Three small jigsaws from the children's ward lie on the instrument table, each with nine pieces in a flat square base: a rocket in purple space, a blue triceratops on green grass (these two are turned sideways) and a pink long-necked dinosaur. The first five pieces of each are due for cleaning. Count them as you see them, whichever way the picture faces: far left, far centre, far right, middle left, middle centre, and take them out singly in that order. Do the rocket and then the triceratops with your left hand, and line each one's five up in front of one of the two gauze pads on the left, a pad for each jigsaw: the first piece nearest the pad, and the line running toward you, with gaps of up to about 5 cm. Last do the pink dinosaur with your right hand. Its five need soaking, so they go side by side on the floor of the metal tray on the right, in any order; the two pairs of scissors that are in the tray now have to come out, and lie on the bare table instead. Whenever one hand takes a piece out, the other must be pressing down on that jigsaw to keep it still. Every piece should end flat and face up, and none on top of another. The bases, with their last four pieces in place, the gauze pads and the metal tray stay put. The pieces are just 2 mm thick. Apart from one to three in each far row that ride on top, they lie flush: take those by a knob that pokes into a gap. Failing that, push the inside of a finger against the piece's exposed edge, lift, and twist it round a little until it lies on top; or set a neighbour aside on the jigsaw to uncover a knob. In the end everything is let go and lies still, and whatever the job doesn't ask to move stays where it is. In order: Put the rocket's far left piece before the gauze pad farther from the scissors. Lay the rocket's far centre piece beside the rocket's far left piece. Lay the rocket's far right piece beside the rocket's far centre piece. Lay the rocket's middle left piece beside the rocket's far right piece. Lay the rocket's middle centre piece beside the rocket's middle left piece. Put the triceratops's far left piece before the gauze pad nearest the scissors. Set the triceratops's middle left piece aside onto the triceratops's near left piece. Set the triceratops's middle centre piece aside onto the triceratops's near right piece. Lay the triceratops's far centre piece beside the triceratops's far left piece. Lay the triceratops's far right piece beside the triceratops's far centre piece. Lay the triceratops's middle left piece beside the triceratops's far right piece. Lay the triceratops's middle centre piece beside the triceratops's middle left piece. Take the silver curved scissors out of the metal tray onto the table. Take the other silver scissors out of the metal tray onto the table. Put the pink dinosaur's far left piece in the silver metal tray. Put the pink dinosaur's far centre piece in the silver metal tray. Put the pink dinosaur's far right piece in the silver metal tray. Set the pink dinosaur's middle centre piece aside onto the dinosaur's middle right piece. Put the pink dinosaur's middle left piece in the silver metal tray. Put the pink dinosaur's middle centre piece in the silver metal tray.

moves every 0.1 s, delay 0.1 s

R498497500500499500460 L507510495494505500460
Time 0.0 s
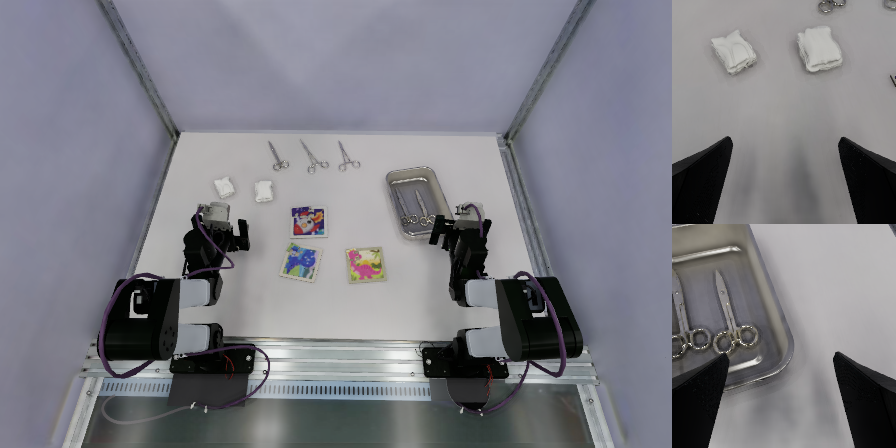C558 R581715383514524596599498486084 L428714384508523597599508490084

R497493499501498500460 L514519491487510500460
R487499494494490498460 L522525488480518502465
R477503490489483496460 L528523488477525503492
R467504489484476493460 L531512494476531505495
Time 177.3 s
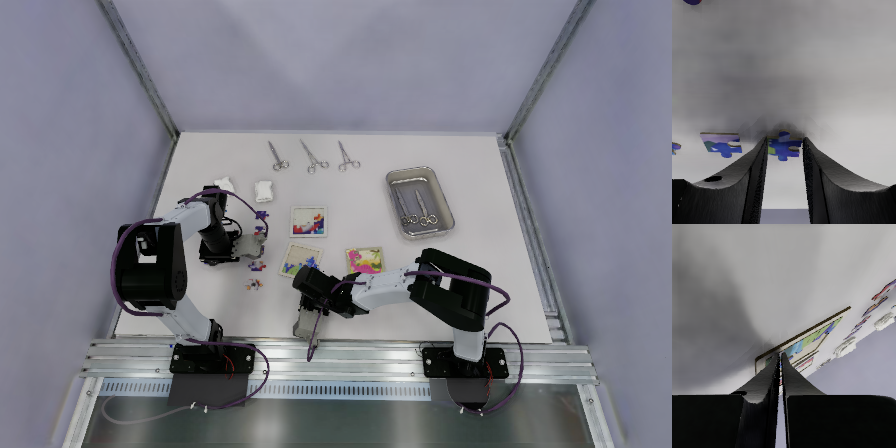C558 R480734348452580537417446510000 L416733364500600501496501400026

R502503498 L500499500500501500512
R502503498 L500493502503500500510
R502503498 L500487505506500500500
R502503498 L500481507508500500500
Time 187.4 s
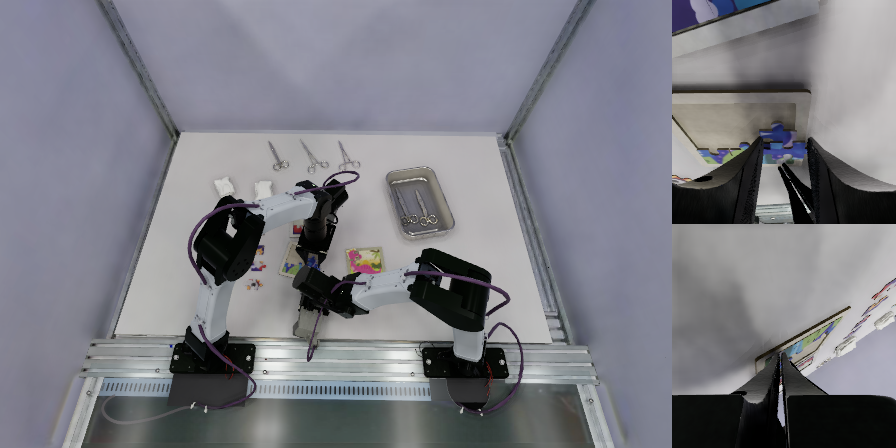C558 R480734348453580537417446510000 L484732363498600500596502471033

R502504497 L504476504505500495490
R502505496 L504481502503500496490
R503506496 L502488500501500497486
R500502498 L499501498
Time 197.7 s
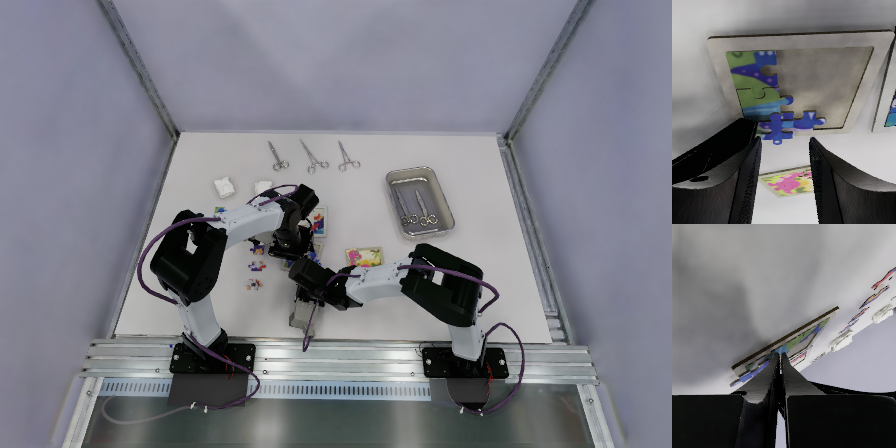C558 R477734354454579541416446509000 L479728363502600504525496597036

R506507496498500497500 L501498499
R505506496498500498500 L502497500
R504505496 L502497500
R504505496 L501498500
R504505496 L501498500
R504505496 L501498500
R504505496 L501498500
R504505496 L501498500
R504505497 L501498500
R504505497 L501498500
R504504497 L501498500
R503504497 L501498500
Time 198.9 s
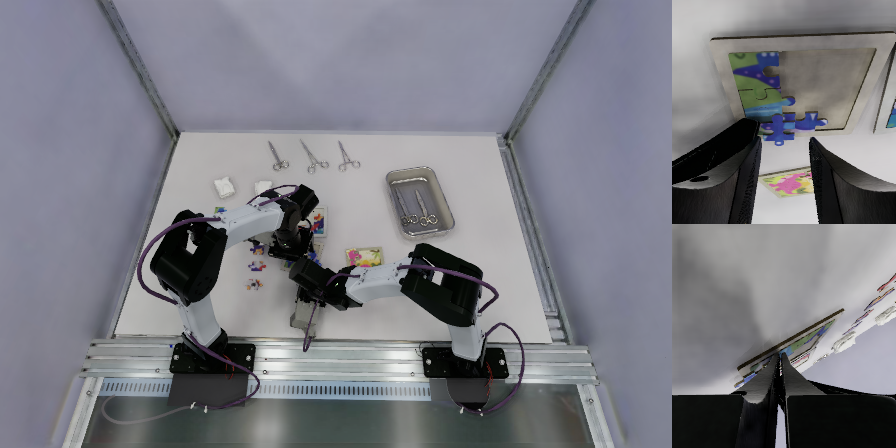C558 R478734354455579540416447509000 L479728362502600504524496597036

R503504497
R503504497
R502504497
R502503497
R503504497 L497500501500500502478
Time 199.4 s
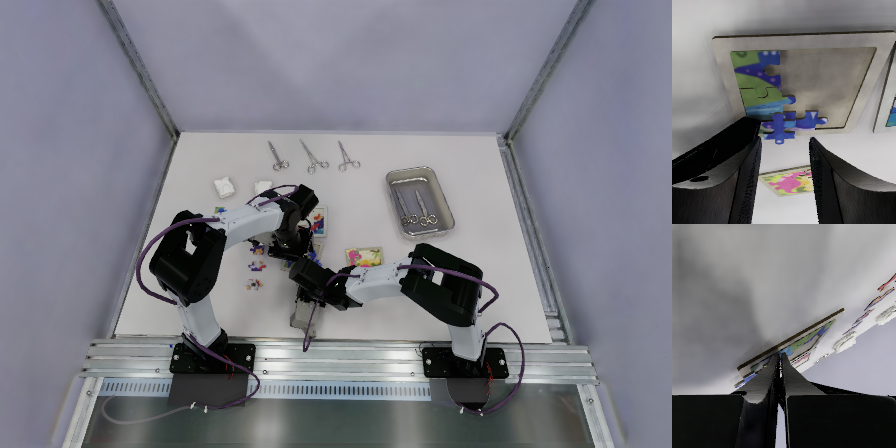C558 R478734354455579540416447509000 L479728362502600504524496597036

R503504497 L492500501500500504478
R502504497 L491500503502500506484
R503504497 L491499508504500507500
R502504497 L494498511505500506500
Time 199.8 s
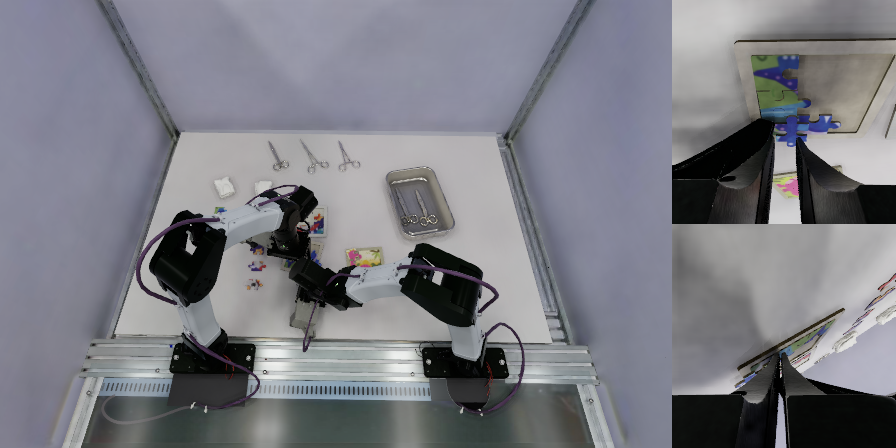C558 R478734354455579540416447510000 L477728360499600500524500597015

R502504497 L495497512505500505500
R502504497 L498496511505500503500
R502504497 L500495511505500502500
R502503498 L500495511505500501500
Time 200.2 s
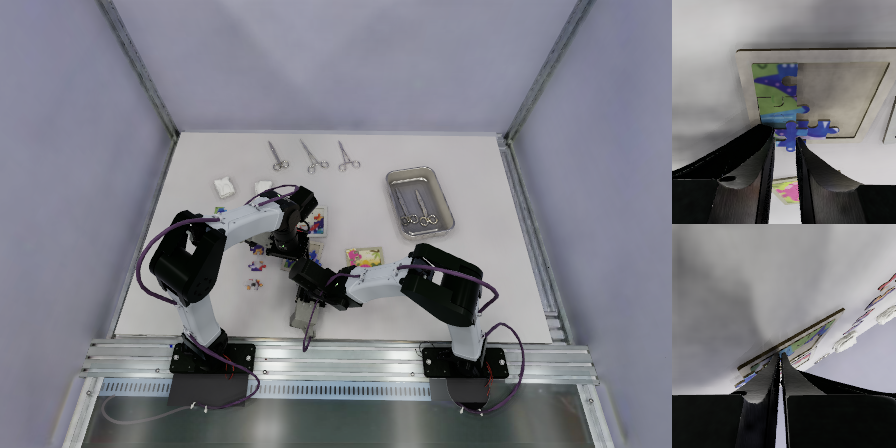C558 R478734354455579540416447510000 L476728360497600501524500597015

R502503498 L500495512505500501500
R503503498 L500495512505500501500
R503503498 L500495511505500501500
R503503498 L501495511505500501500
R503503498 L500495511505500501500
R503503498 L501495511505500501500
R503503498 L502495511504500500500
R503503498 L504495510504500500500
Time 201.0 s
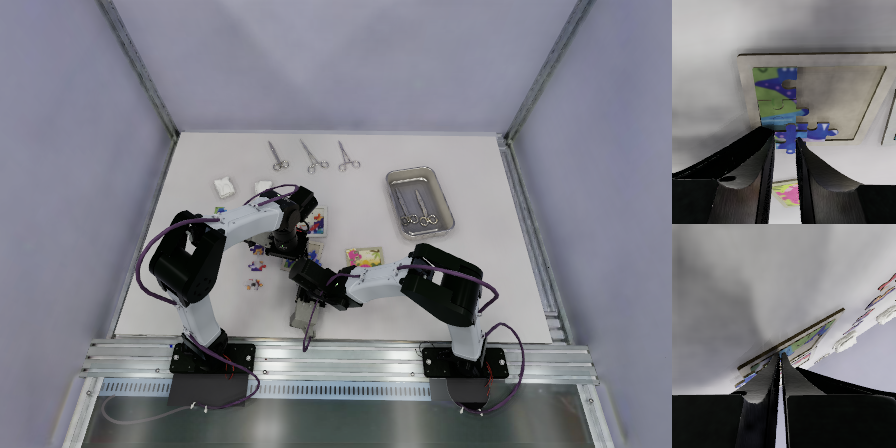C558 R478734354455579541416447510000 L475728361495600502524499597015

R503503498 L504496509503500499500
R503503498 L503499505
R503503498 L502501503
R503503498 L502501502
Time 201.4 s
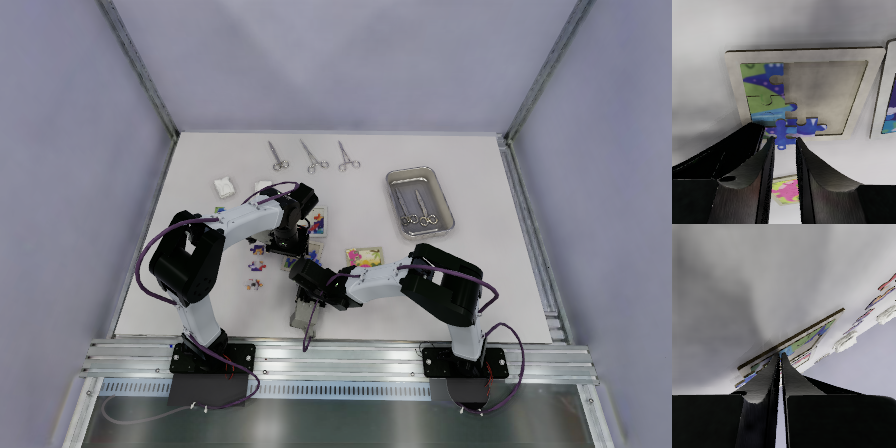C558 R478734354455579541416447510000 L476727363495600504524497597015

R503503498 L502502501
R503503498 L502501502
R503503498 L502501501
R503503498 L501501501
R503503498
R503503498
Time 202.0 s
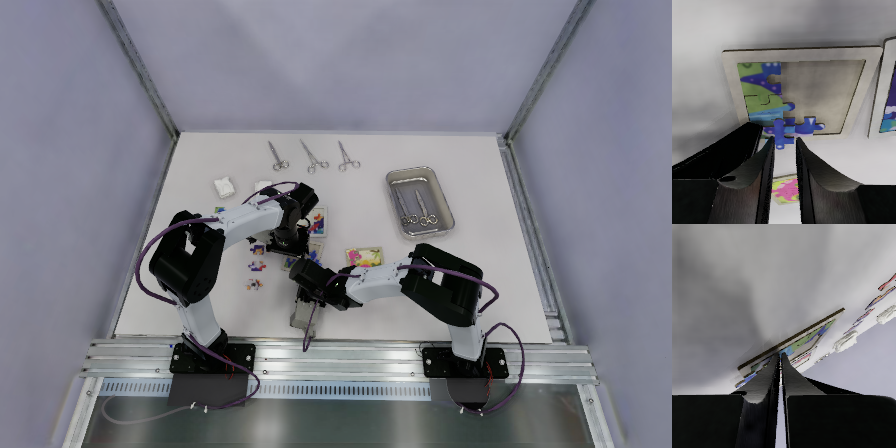C558 R478734354455579541416447510000 L476727363496600505524496597015

R503503498
R502503498
R502503498
R502503498
R502503498
R502503498
R502503498
R502503498
R502503498 L501504499499499500500
R502503498 L501507499498498501500
R502503498 L500511498497498501500
R502503498 L498514497496499502500
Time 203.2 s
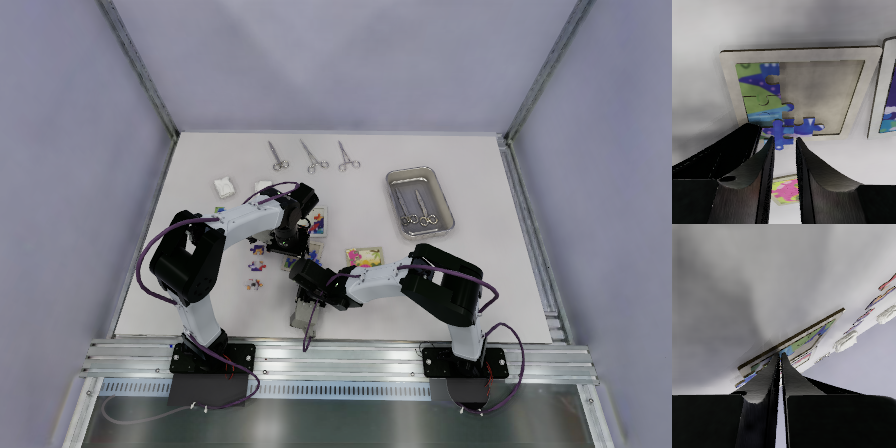C558 R478734354455579541416447510000 L476727363495600505524497597015

R502503498 L498514497496499502500
R502503498 L498514496496499502500
R502503498 L498512496496499502500
R502503498 L498509496497499502500
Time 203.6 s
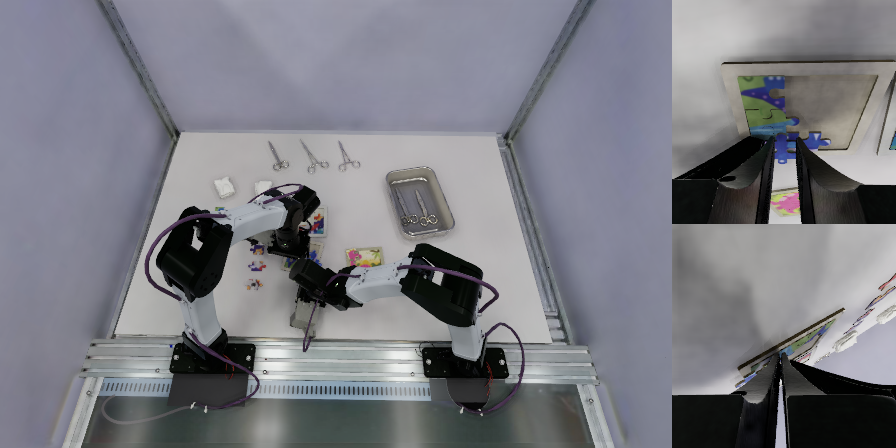C558 R478734354455579541416447510000 L476731363493600501524500597015

R502503498 L499506497
R502503498 L499504498
R502503498 L499503498
R502503498 L499503498
R502503498 L499503498
R502503498 L499503498
R502503498 L498503498
R502503498 L499503498
R502503498 L499503498
R502503498 L499503498
R502503498 L499502498499499500485
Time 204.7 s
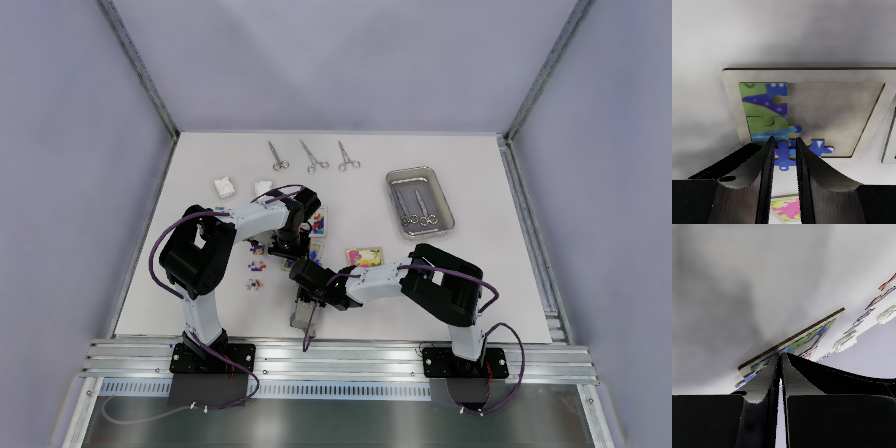C558 R478734354455579541416447510000 L476732362492600500524502597015

R502503498 L499502498499499500485
R502503498 L498503498499499501491
R502503498 L498503498499500501494
R502503498 L498502498499500501494
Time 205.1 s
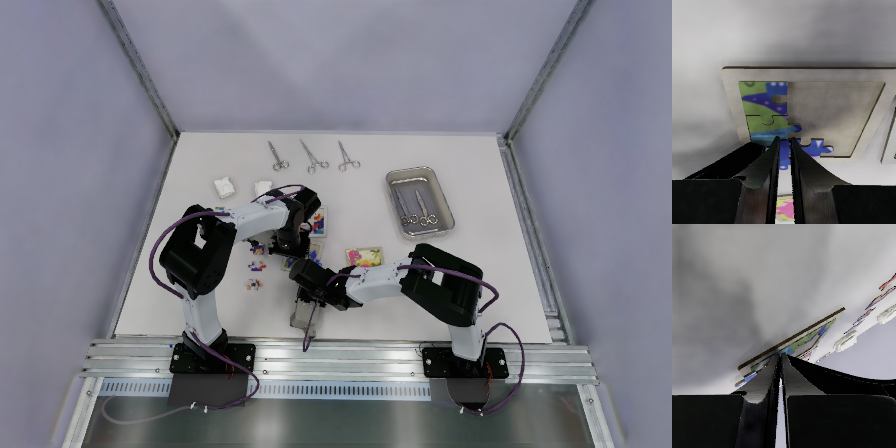C558 R478734354455579541416447510000 L476732362493600500523502597007

R502503498 L498502498499500501494
R502503498 L500494500502501499494
R502503498 L502485503505501497494
R502503498 L503478505507501496494
R502503498 L504471506509501494494
R502503498 L503472506508501495494
R502503498 L503475505507501495494
R502503498 L502482503505501497494
R502503498 L501486502504501498494
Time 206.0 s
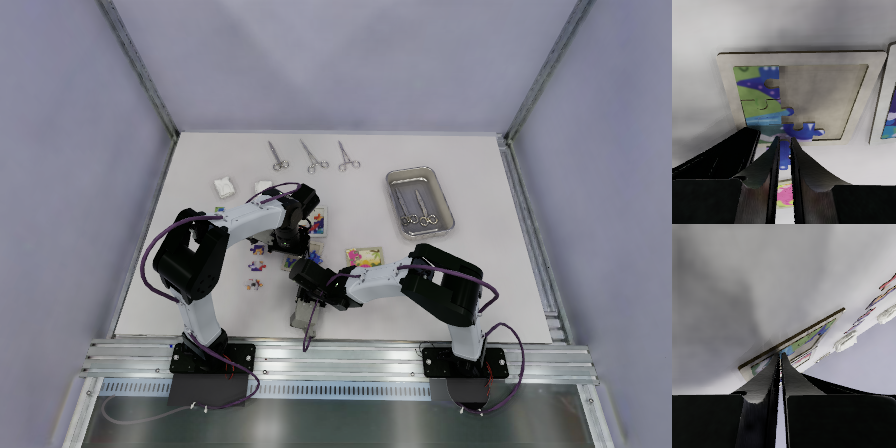C558 R478734354455579541416447510000 L477728363495600504523497597007

R502503498 L501486502504501498494
R502503498 L501486503504501498494
R502503498 L500487503504500498494
R502503498 L500490502503500498494
R502503498 L499495501
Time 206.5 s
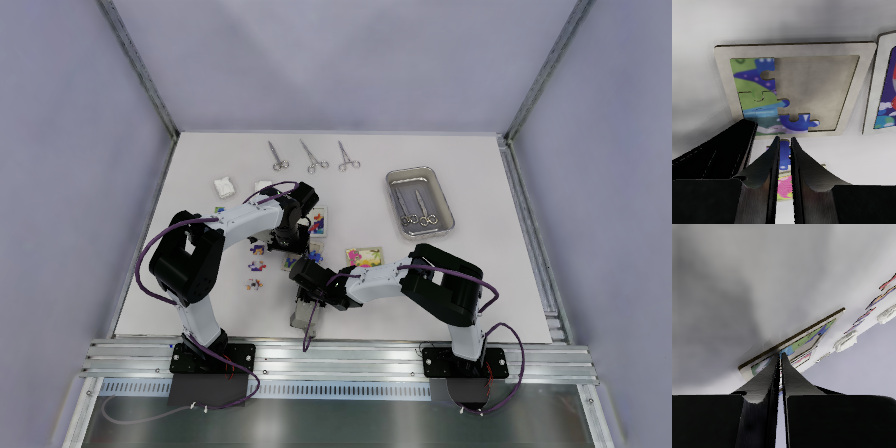C558 R478734354455579541416447510000 L477725364498600507523493597007

R502503498 L499500499
R502503498 L499503498
R502503498 L499503498
R502503498 L499503499
R502503498 L499503499
R502503498 L499503499
R502503498 L499503498
R502503498 L499503499
R502503498 L499503498
R502503498 L499503499
R502503498 L499503499
R502503498 L499503499
R502503498 L499503499
R502503498 L500502499
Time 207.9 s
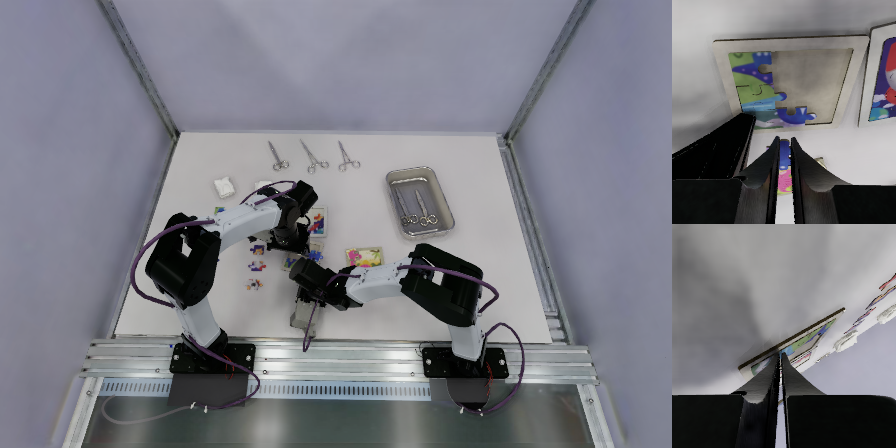C558 R478734354455579541416447510000 L477724364498600508523493597007

R502503498
R502503498
R502503498
R502503496
R502503494499501499500
R502503491
R501503488
R499503486
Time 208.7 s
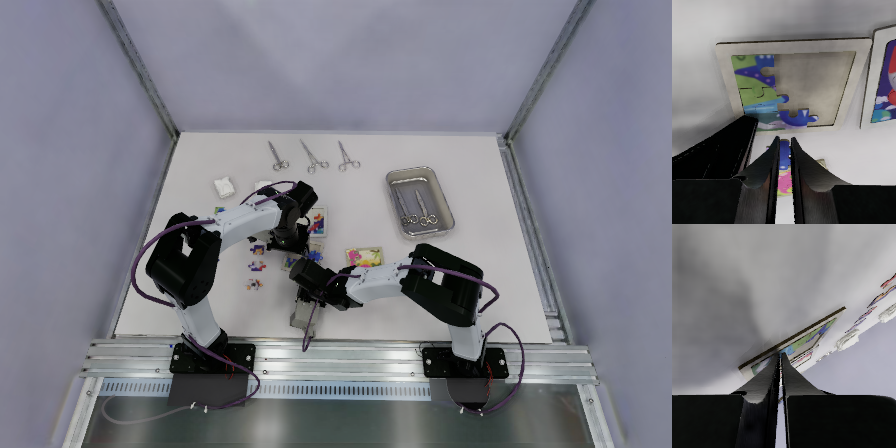C558 R479734354455579542416447511000 L477725364498600507523493597007

R499503485
R496503482499497498500
R494503479499496498500
R494503480498495499500
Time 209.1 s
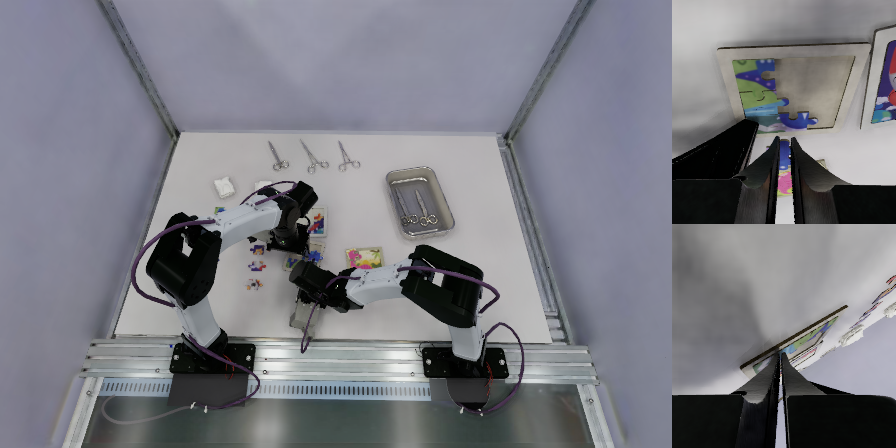C558 R480734354457579544416447513000 L477725364498600507523493597007

R494503482498495499500
R493503484497495500500
R493503484497495500500
R493503484497495500500
R493503484497495500500
R493503485497495500500
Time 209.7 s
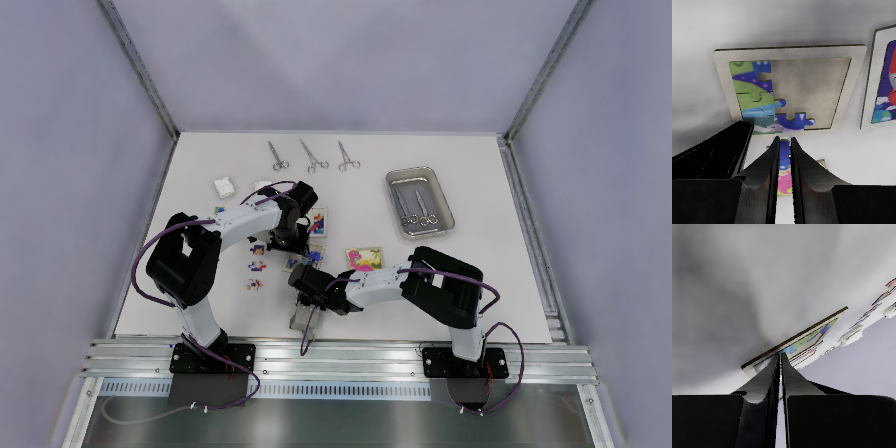C558 R480734352458579544415448512000 L477725364498600507523493597007

R494503487497496500500
R494503488497496500500
R494503488497496500500
R494502488497496500500 L494498500501502500494
R494503488497496500500 L489496500502503499494
R494503488497496500500 L476495498503504499494
R494503488497496500500 L465491498504503498494
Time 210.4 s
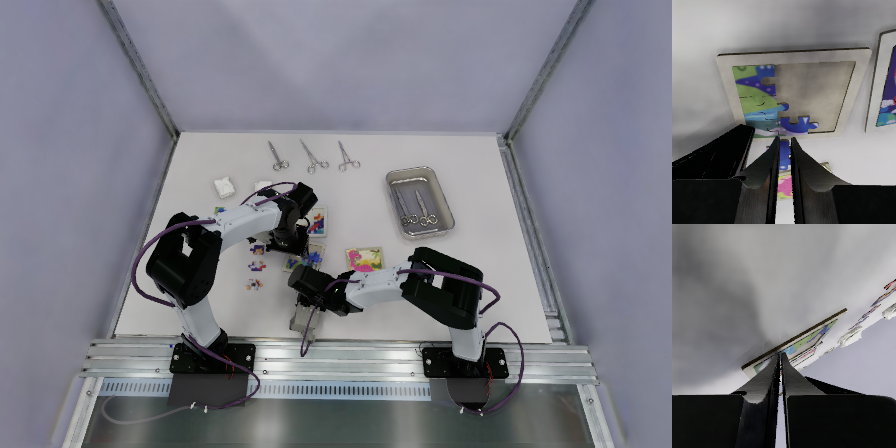C558 R480734352458579544415448512000 L476726363497600506525495597007

R494503488497496500500 L451486498506503498494
R494503488497496500500 L443484497507504498494
R494503488497496500500 L433487494507504499494
R494503488497496500500 L425490492507505501494
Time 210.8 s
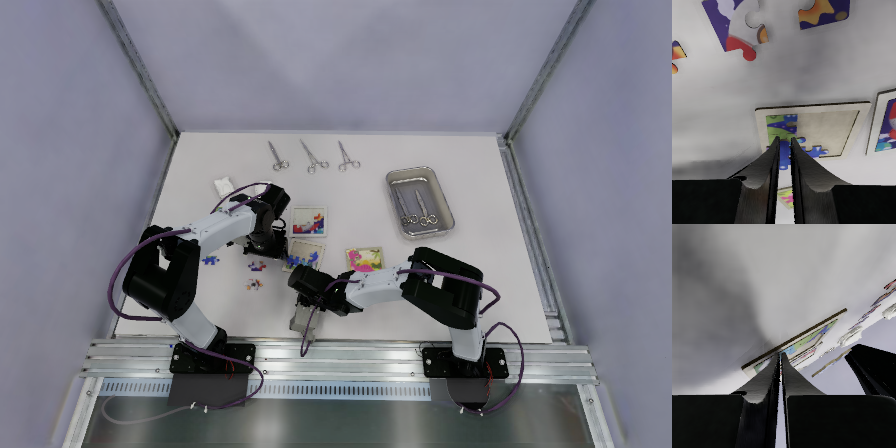C558 R480734352458579544415448512000 L457725361497600509523492597007

R497499495499499500500 L420492492507504502494
R500496503501501501500 L418493493508504504494
R499496502 L417495493507503505494
R498495501 L417497493505501506494
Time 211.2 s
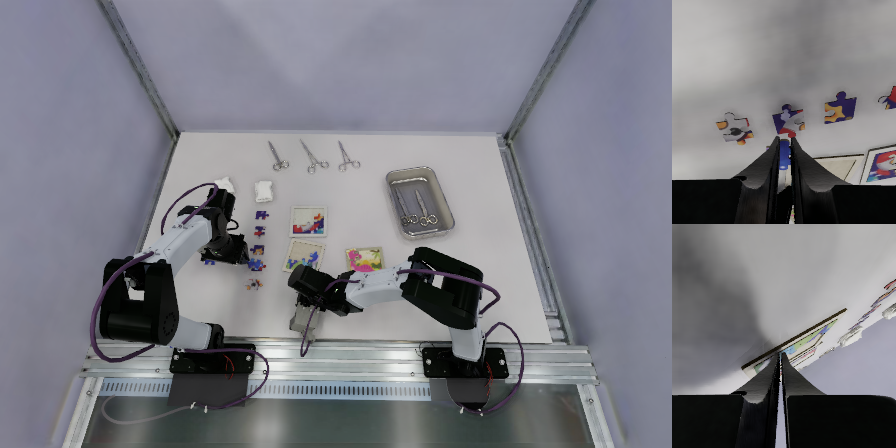C558 R480734352458579544415448512000 L433724358494599512519490598007

R497493500501500502500 L424500492503499506494
R497492500 L432502493501497505494
R497492501 L449507492498496502494
R497492500 L461511493496495500494
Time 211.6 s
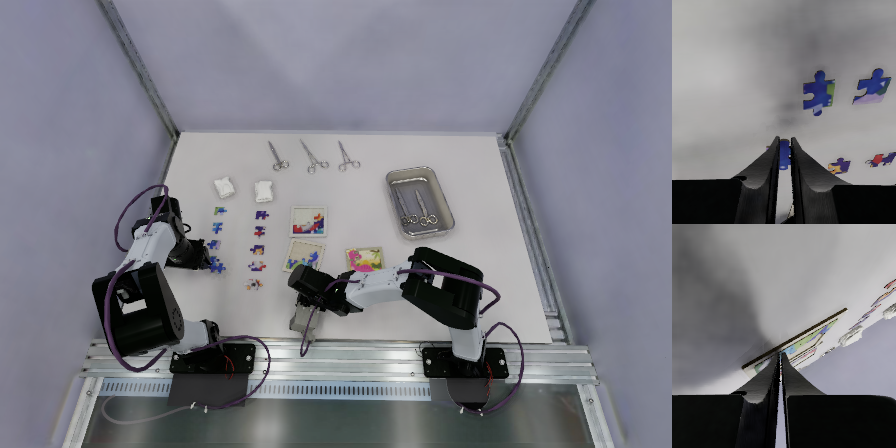C558 R480734352458579544415448512000 L409725355488599511510490599007

R497492500 L478514496494496498494
R496492500 L489513499495497497494
R496492501 L495509503496498498494
R496492501 L496506504498499498494
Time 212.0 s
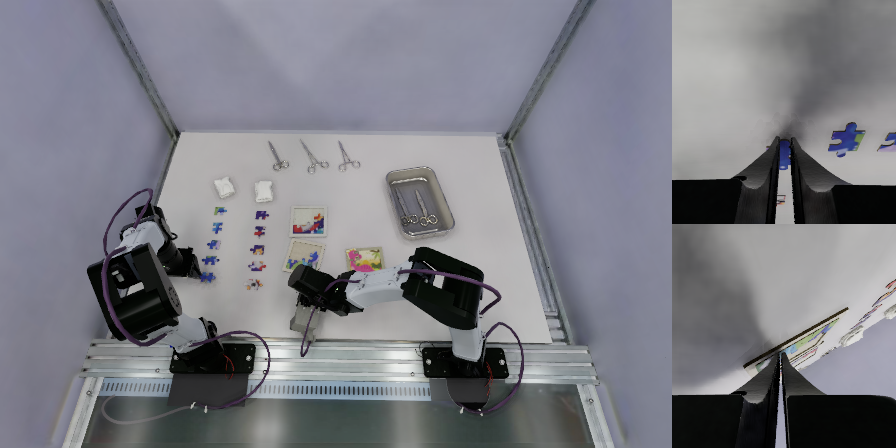C558 R480734352458580544415449513000 L403732350492600499505501600007

R496492502 L496503506499499499494
R495493502 L495501507
R495494502 L495499508
R495494502501499503500 L495499508
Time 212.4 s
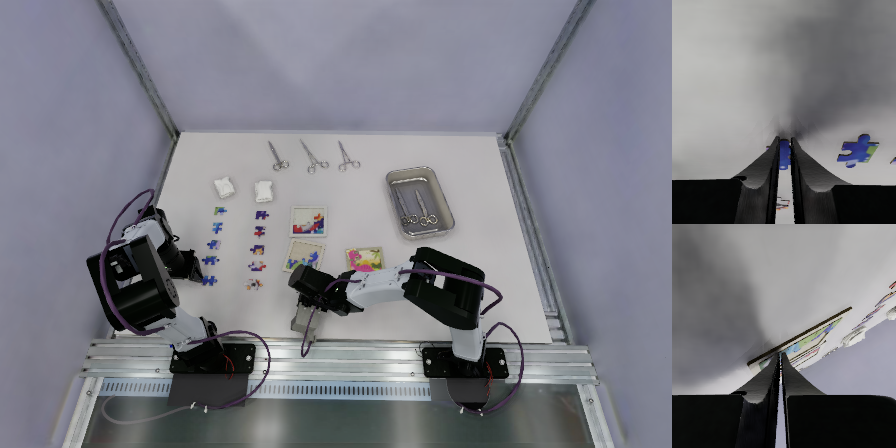C558 R481734352459580544415449513000 L404733349494600496505504600007

R495494502501499503500 L495499508
R495494502 L495499508
R495494502 L495499508
R495494501 L495499508
R495494501 L495499508
R495494501 L495499508
R495494502 L495499508
R495495502 L495499508
R495495502 L495499508
R496496501 L495499508
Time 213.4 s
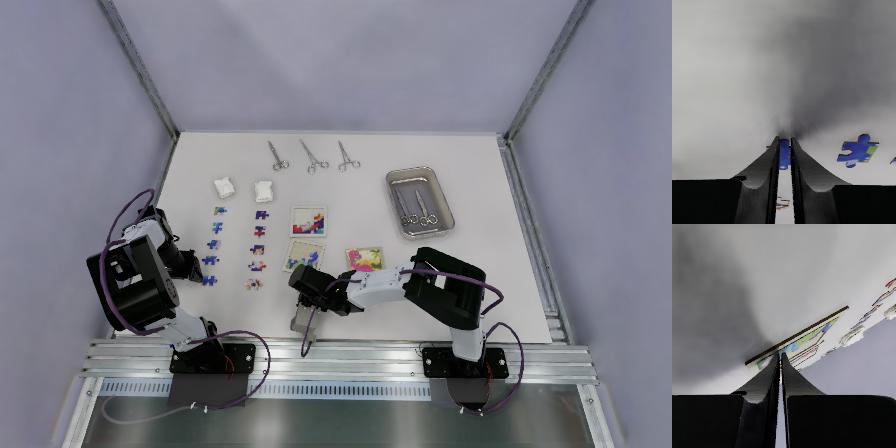C558 R480734352458580543415448513000 L404733349494600496505504600007

R497497501 L495499508
R498498501 L495499508
L495499508
L495499508
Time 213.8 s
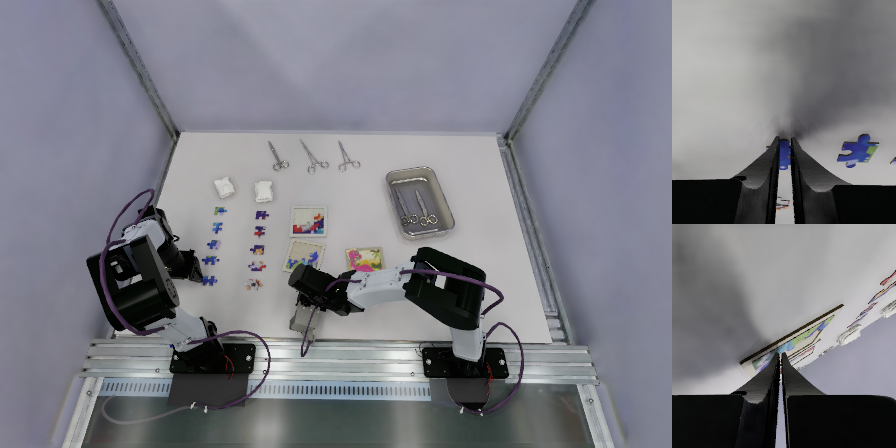C558 R480733352457579544416447512000 L404733349494600496505504600007

L495499508
R498495501 L495499508
R497492502500501502500 L495499508
R496488503501501503500 L495499508
R495485503501500504500 L495499508
R495483503501500504500 L495499508
R495483503502500504500 L495499508
R494483502501500504500 L495499508
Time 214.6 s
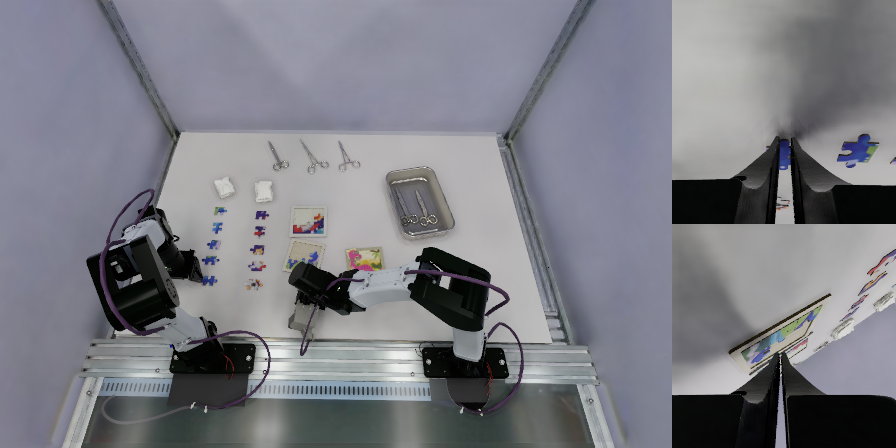C558 R479729352454577545418444511000 L404733349494600496505504600007

R495484502501500504500 L495499508
R495483502501500504500 L497499503501500501514
R495482502502500504500 L500499499500500500509
R495482502502500504500 L498492503503500502507
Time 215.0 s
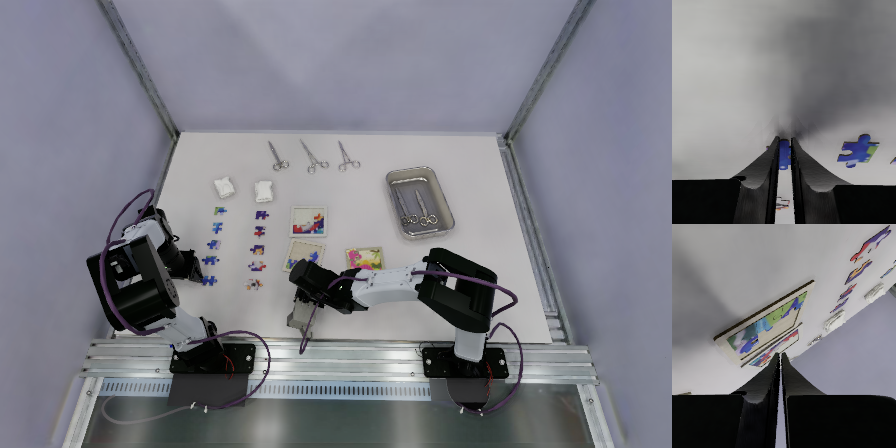C558 R478725352451574546420441510000 L404733349494600496505505600016

R495483501501500504500 L496486508507500504500
R499481502501502504530 L495480511510500505500
R502479503500505504530 L494475513513500507500
R518481506497514501526 L494473512514500507500
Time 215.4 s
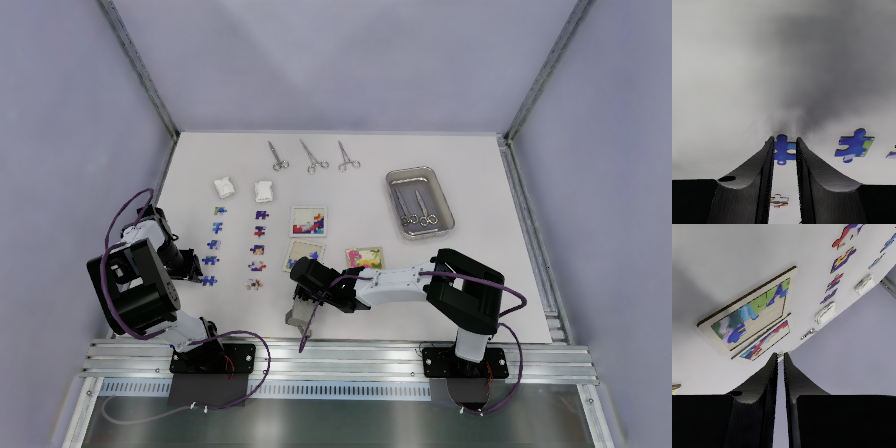C558 R477720353449572547422438509016 L403731350492600499505501600015

R533486509492523498500 L494473511513500507500
R546489513488533497500 L503478510510506506500
R553491515485538496500 L512482510508513506500
R558492520483543496500 L525486511505522505500
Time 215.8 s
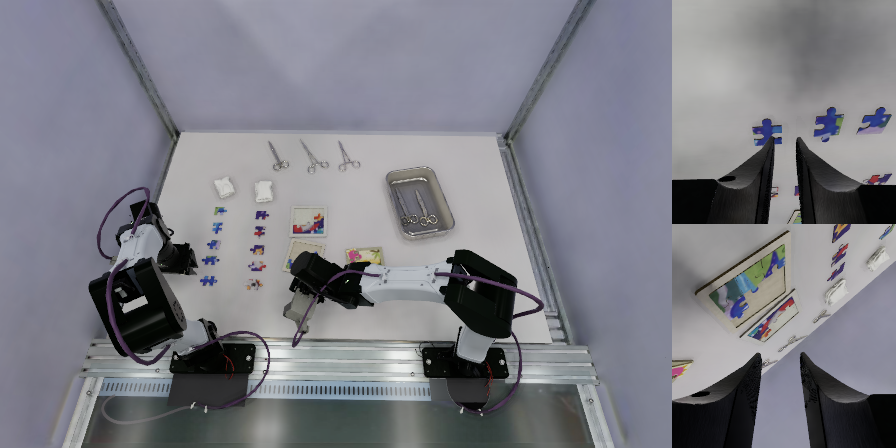C558 R483714354455574550426438525030 L403725353487599511506490599015

R560493521482545496500 L534489513504529505500
R559495522481545498500 L544491514503535505485
R557498521481545499500 L550491515502540505485
R555504521479544500500 L555491517502544505492
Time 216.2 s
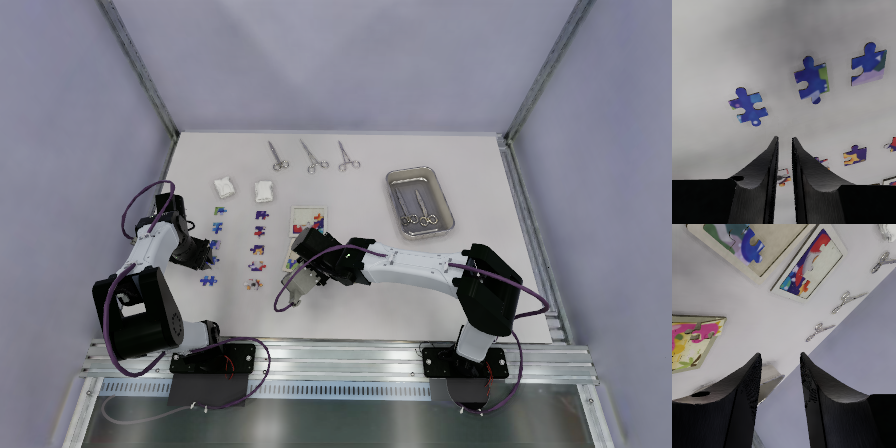C558 R497707363474581553448442563030 L417723356488598517541489591000

R552509520478542501500 L557490519503546505500
R549514519477541502500 L557490522503546505500
R547515518477541504500 L557490524503547505500
R545514519478541506500 L558490525503548504500
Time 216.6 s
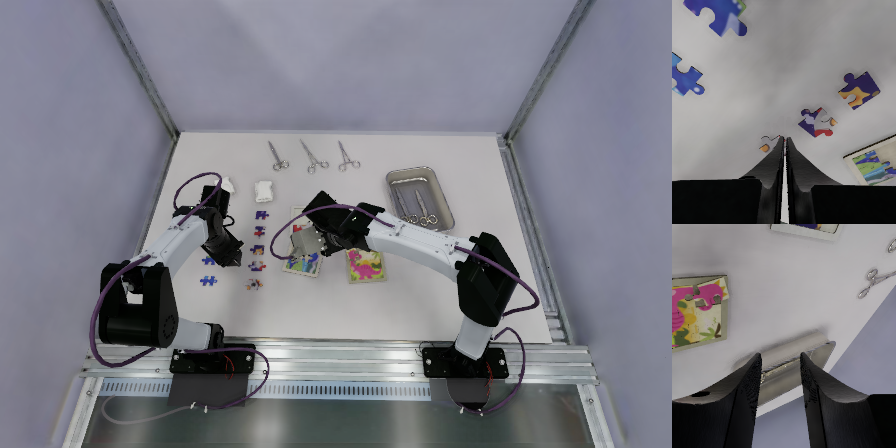C558 R509704373488588547481452586030 L437723359494598519579493561000

R544513520479541508500 L558491525503548504500
R544512521481540510500 L559492524503548503500
R543512522482540512500 L560493522503548502500
R543511523484540514500 L557495520502544501500
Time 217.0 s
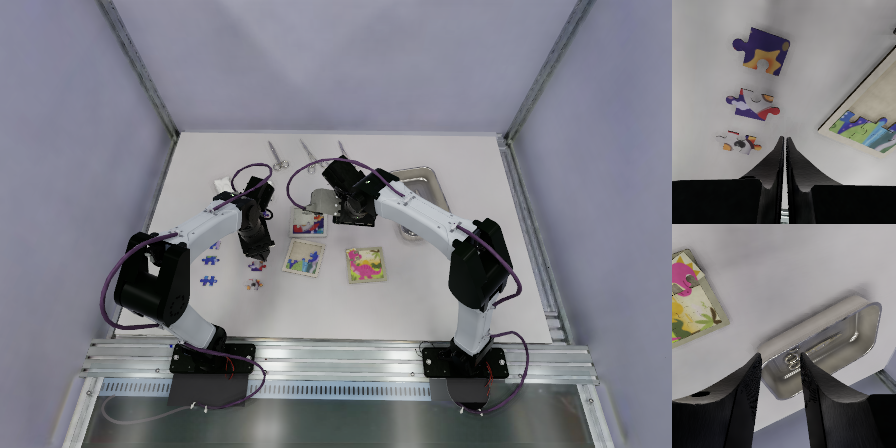C558 R522703383493592539521463590030 L455724363499598519598498517000

R541511524485540515500 L555496518502540500500
R541512525487541516500 L547499516501531499500
R541512527488541517500 L541500513500525499500
R542514527490541517500 L529504510499515499500
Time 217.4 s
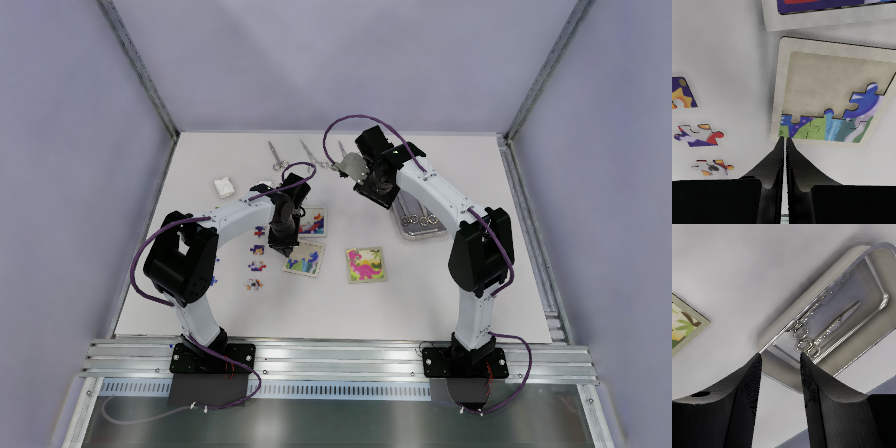C558 R535702394492593536560475576030 L470726367502598517598501483000

R543515528491541518500 L520506508498508499500
R543517528493540518500 L512502506498503499500
R542519531495539517500 L510497506
R539523529496535515500 L510492506501501497500
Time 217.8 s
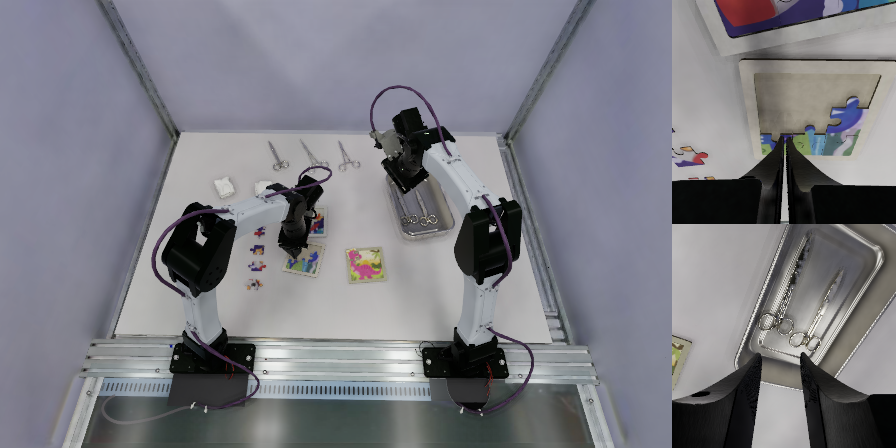C558 R551703404491593536587489547030 L472730367500599513597503477000

R536525529497532512500 L509490506502501496500
R529530521496524509500 L509490506502501496500
R524533516495519506500 L509490506502501496500
R514535508493511503500 L508491505502501497500
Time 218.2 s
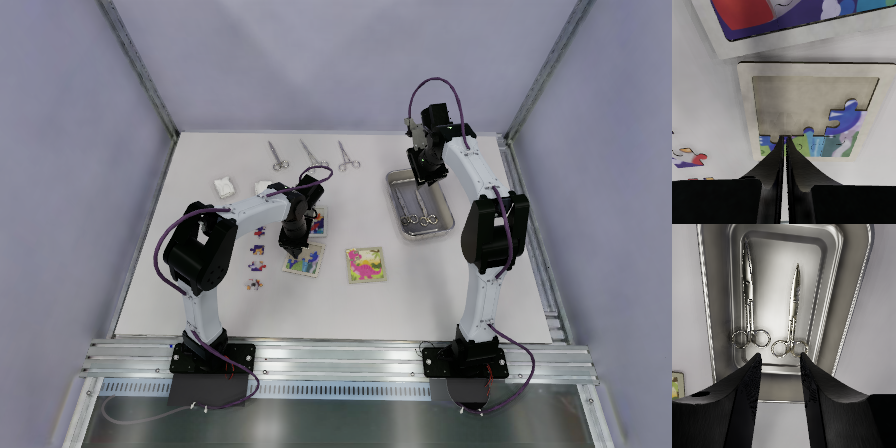C558 R563708411494593537597497523030 L473729368501599514597502477000

R508535503492506501500 L506494503502501497500
R503529500492503501500 L503496501
R502521500494502501500 L501497500
R502515500496502501500 L500498501
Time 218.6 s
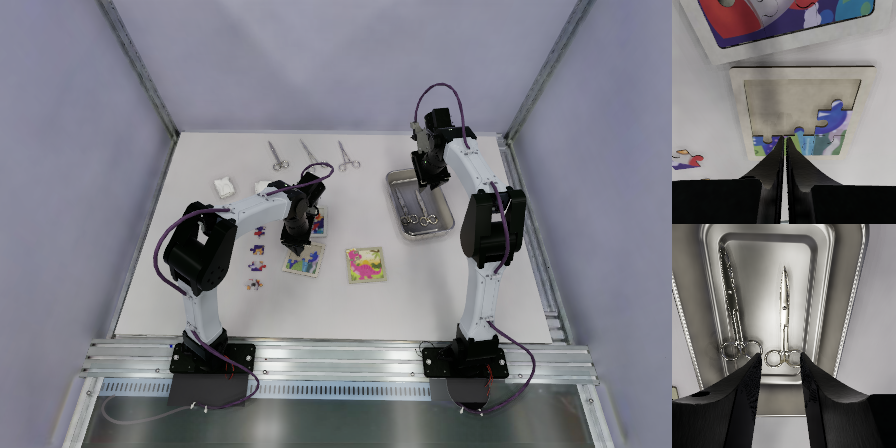C558 R564714411495594534598499520030 L475728369503599514597500477000

R502512500497502501500 L500498501
R502511500497502501500 L500498501
R502512500497502501500 L500498501
R502512500496502501500 L500498501
R502510500497502500500 L499498501
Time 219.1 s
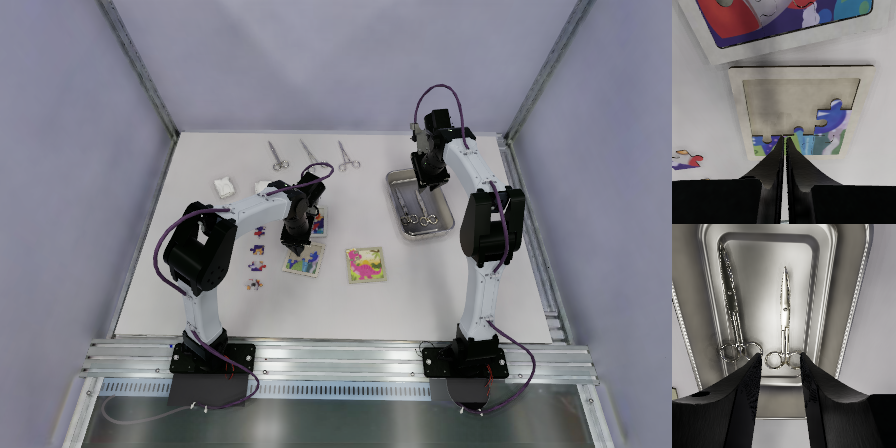C558 R564716411494595532598499520030 L475728369504599514597500476000

R501505500
R500498499
R500495499
R500495499 L499502499
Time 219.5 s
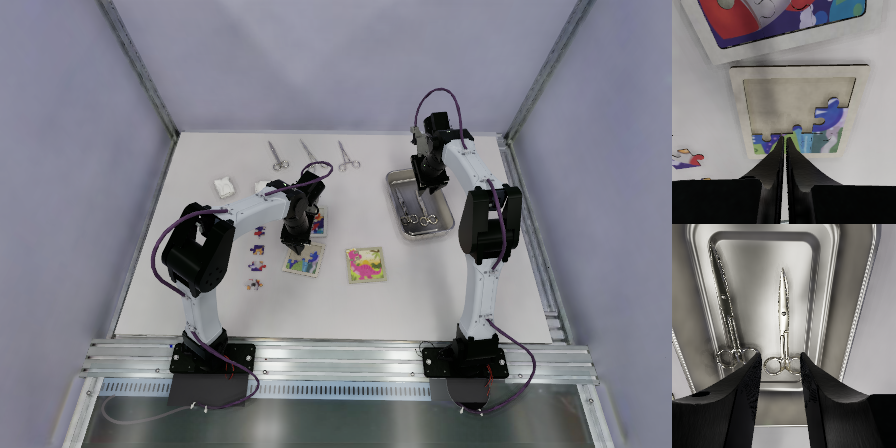C558 R565719411494595530598500518030 L475727369505599516597499476000

R500495499 L499503498
R500495499 L499502498
R500496499 L499502498
R500496499 L498502498
R500496499 L499502499
R500496499 L499502499
R500497499
R499497500
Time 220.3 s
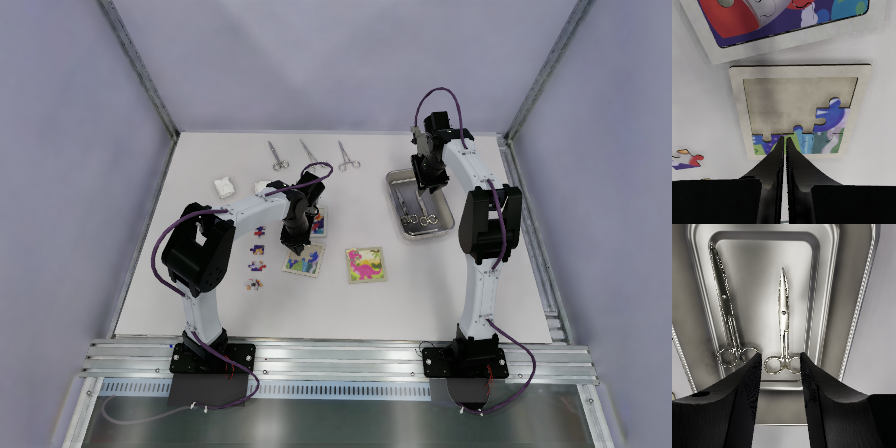C558 R565718411494595530598500518030 L475728369504599515597499476000

R499497500
R499497500
R499497500
R499497500
R500497500
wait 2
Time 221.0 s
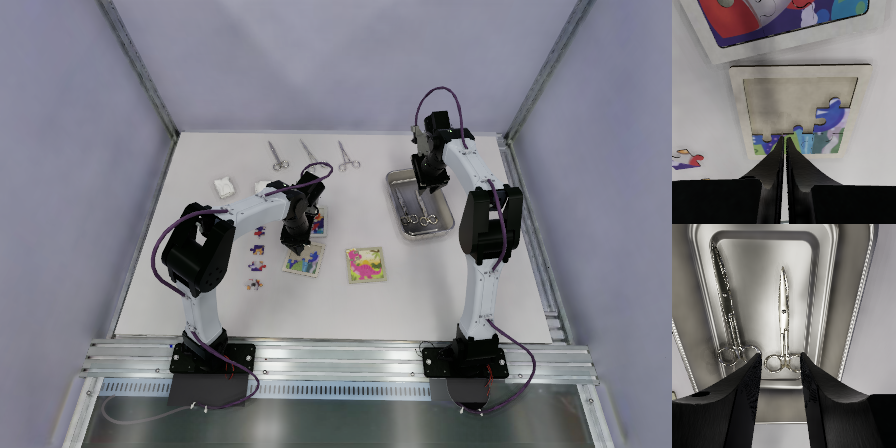C558 R565717411494595531598500518030 L475728369504599515597499476000

hold
R500502500
R500502500
R500502500 L500504499498500502500
R500502500 L499509498496500503500
L499512498495500503500
L499515497495500503500
L499513497495500503500
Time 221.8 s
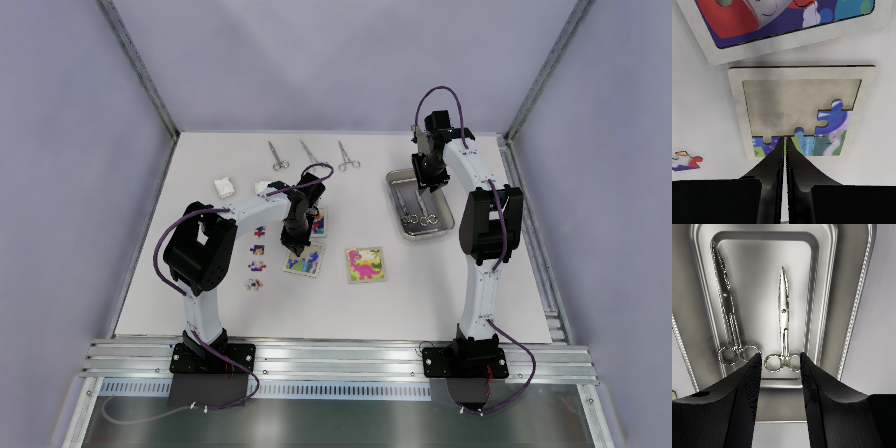C558 R565717411494595531598500518030 L474729368503599514597500476000

L499510498496500503500
L499508499497500502500
L500507499497500502500
L500505499497500502500
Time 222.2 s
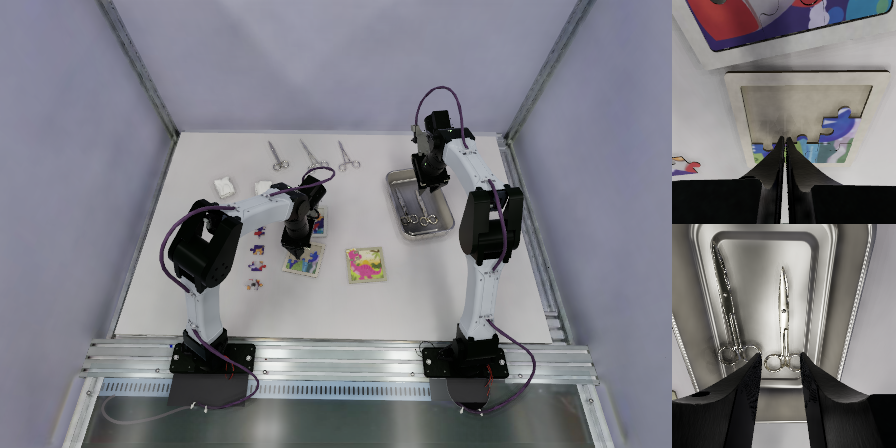C558 R565717411494595531598500518030 L474732368501599511597501476000

L500504500
L500504500
L501503500
L501502500
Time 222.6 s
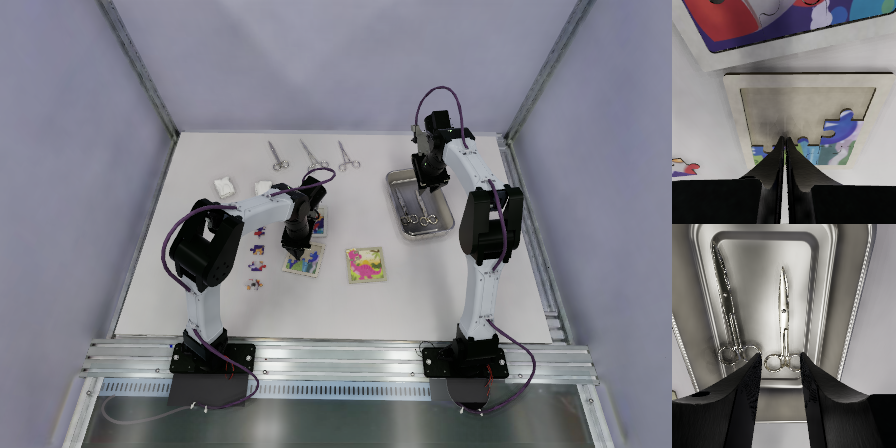C558 R565717411494595531598500518030 L474732367501599510597502476000

hold
hold
hold
hold
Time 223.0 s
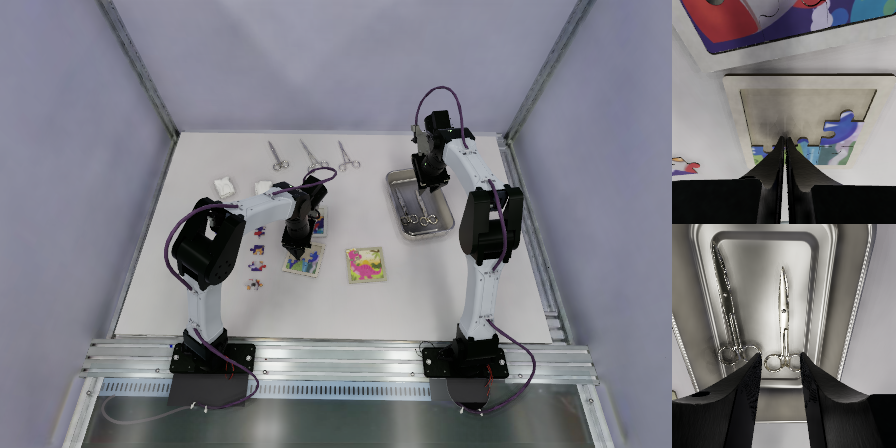C558 R565717411494595531598500518030 L474733367500600509597502476000

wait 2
L500501498
L499501497501500499500
L498501494
L497502492
L496502489
L494502487
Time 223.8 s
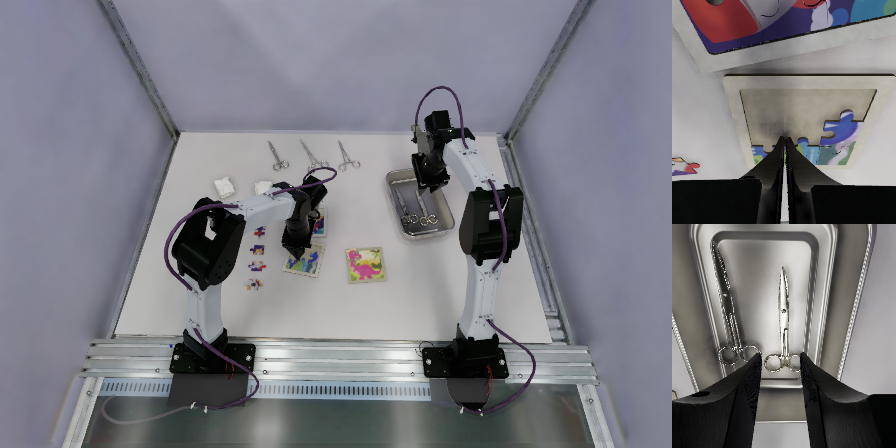C558 R565717411494595531598500518030 L474733367500600509597502476000

L493502484
L491502481
L491502482
L491502484497500502500
